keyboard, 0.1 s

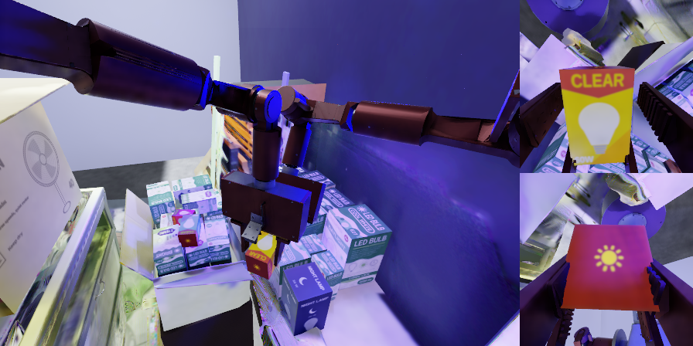R 24 414 398, -26 84 -48, 88 -1 -48, 42. L 2 399 361, -4 100 -7, -88 0 48, 68. Base. Camera 781, 0 51 86, 100 0 0

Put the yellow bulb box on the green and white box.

R> x2 L> d2 r14
